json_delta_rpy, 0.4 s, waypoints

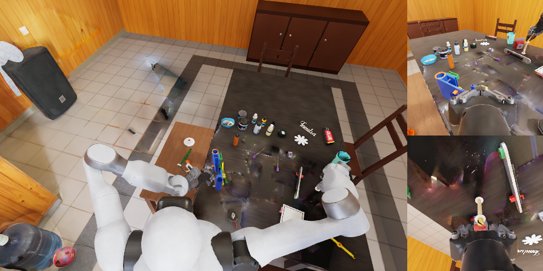R 410 -794 113, 32 -39 -86, 77 64 -1, 29. L 430 -164 156, 51 -70 -50, -81 -59 0, 0. Camera -119 -62 1162, 63 -1 -77, 1 -100 2

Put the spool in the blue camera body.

{"right": {"position": {"x": 1.2, "y": -0.3, "z": -0.3}, "rotation": {"roll": 0.0, "pitch": 0.0, "yaw": -0.4}, "grip": 0.00}, "left": {"position": {"x": 0.0, "y": 0.0, "z": -0.1}}}
